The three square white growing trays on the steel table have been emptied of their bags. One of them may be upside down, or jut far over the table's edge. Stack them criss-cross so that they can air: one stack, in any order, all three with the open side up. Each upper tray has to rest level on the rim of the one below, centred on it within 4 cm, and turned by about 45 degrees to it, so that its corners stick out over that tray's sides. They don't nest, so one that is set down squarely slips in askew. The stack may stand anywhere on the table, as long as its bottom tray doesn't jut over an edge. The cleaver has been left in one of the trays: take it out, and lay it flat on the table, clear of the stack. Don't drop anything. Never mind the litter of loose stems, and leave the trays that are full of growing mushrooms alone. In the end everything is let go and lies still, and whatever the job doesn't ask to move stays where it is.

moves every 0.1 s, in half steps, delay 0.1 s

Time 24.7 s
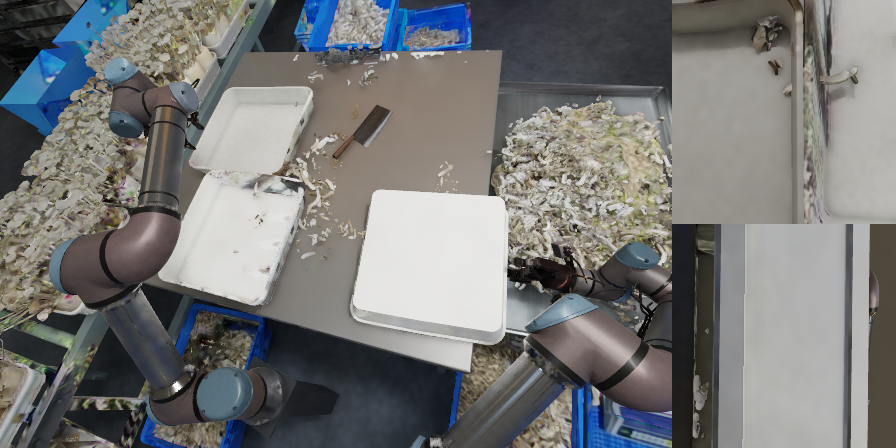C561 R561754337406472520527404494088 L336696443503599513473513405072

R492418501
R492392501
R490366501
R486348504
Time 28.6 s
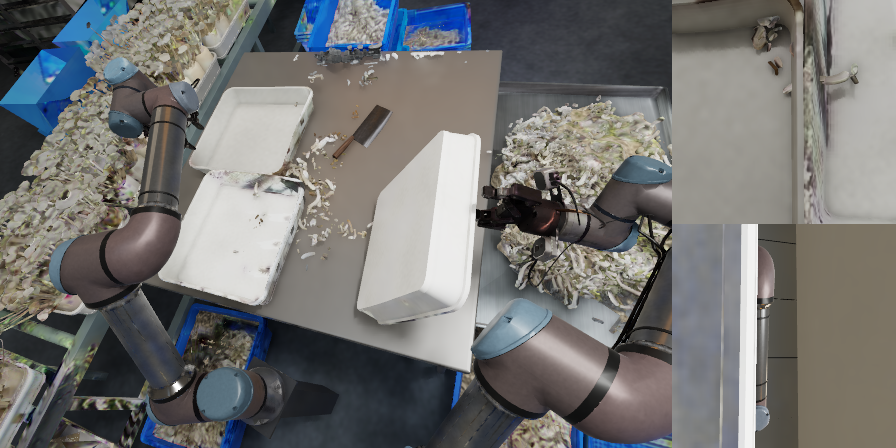C561 R531668343408467520532406493088 L336696443504599513473513405072

R463516510502500514500
R465520510502500514500
R467522508502500514500
R469524508502500514500
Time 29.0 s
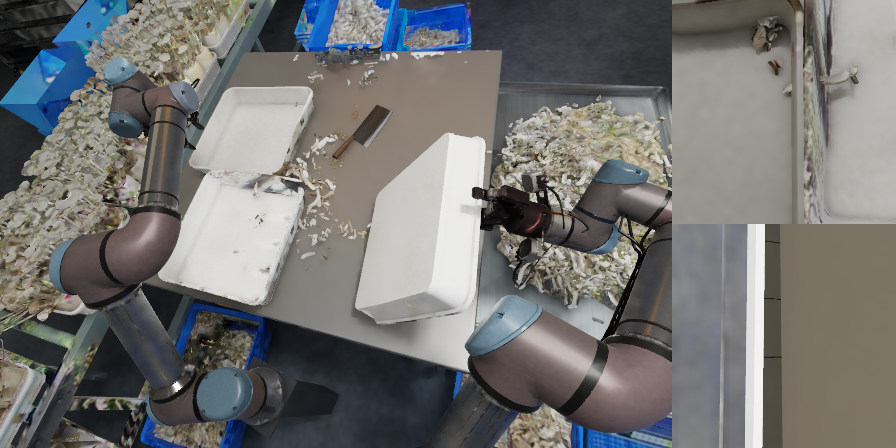C561 R526669344410462520537408492088 L336696443504599513473513405072

R477520507501500510500
R485516506501500508500
R492510503
R496506502
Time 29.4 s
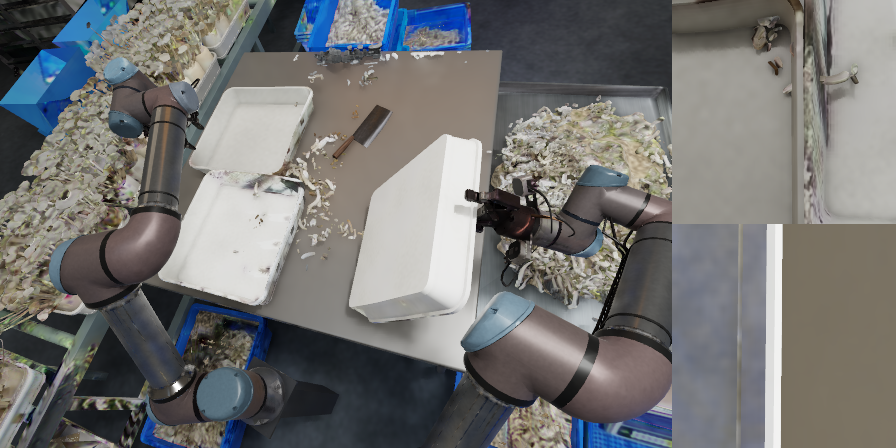C561 R523671344411458519541409491088 L336696443504599513473513405072

R498504502
R500504502
R500504502
hold
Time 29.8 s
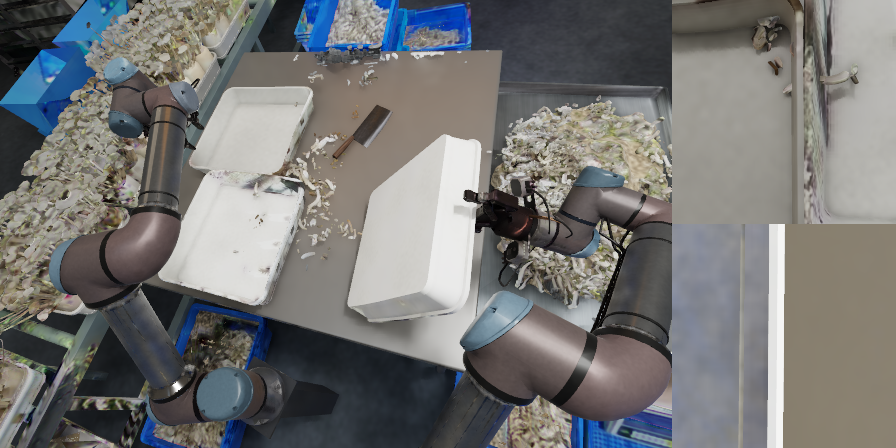C561 R523672345412457519542410491088 L336696443504599513473513405072

hold
hold
hold
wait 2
R500498498500500498460
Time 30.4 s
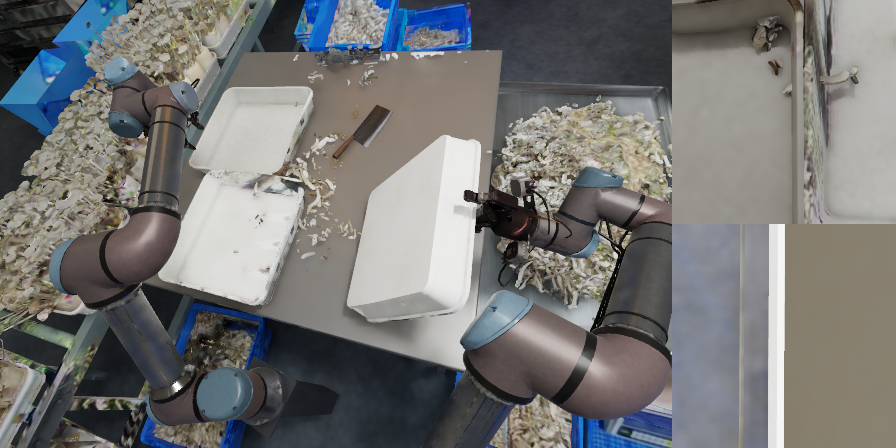C561 R523672345412457519543410491088 L336696443504599513473513405072

R500498498500500500460
R500498498500500500460
hold
R500496498502500500460
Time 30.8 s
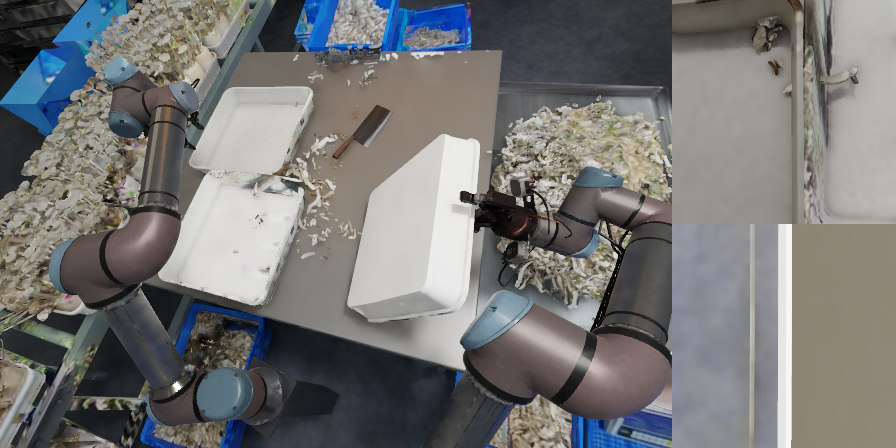C561 R523672345412457519542410492067 L336696443504599513473513405072

R500496500500500500460
R500498500500500500460
R500498500500500500460
R500500500500500500462
